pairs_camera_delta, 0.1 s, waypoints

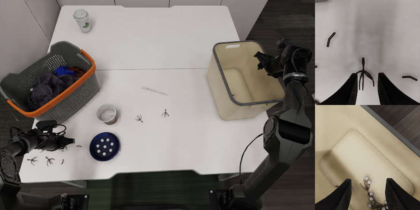R 461 -150 796, 13 1 99, 76 64 -11, 39. L -428 172 830, -4 25 97, 99 -9 7, 24. Camera 866, 3 -48 -88

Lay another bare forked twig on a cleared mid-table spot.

R: position x=+0 y=+0 z=-1 rotation rx=+0.4 ry=-0.1 rz=+0.3 grip=+1 | L: position x=-5 y=-1 z=+2 rotation rx=+0.6 ry=-0.9 rz=-0.6 grip=-1
